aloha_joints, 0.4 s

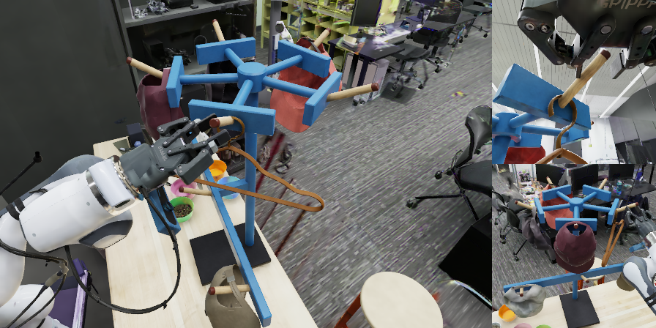R joints 80 -35 -65 -87 -9 182 -23, 639 -161 743, 95 13 29, 15 -99 -3, 48. Camera 552 -579 1039, 23 71 -67, 95 -31 0
[1.402, -0.612, -1.132, -1.514, -0.165, 3.183, -0.396, 0.55]

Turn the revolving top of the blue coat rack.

[1.568, -0.651, -1.212, -1.410, -0.185, 3.173, -0.481, 0.55]
